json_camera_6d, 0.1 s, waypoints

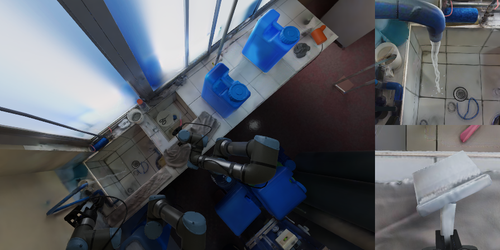R -22 126 1285, 0 18 98, 72 -68 13, 8. L -525 433 889, -33 -17 93, 73 -67 14, 88. Camera 1378, 0 -18 -98
{"right": {"position": [-0.022, 0.126, 1.285], "rotation": [-0.691, -0.711, 0.132, 0.723, -0.679, 0.126], "gripper": 0.008}, "left": {"position": [-0.525, 0.433, 0.889], "rotation": [-0.595, -0.726, -0.345, 0.733, -0.666, 0.135], "gripper": 0.088}}

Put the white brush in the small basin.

{"right": {"position": [-0.026, 0.113, 1.288], "rotation": [-0.636, -0.759, 0.141, 0.772, -0.625, 0.116], "gripper": 0.000}, "left": {"position": [-0.525, 0.433, 0.889], "rotation": [-0.595, -0.726, -0.345, 0.733, -0.666, 0.135], "gripper": 0.088}}
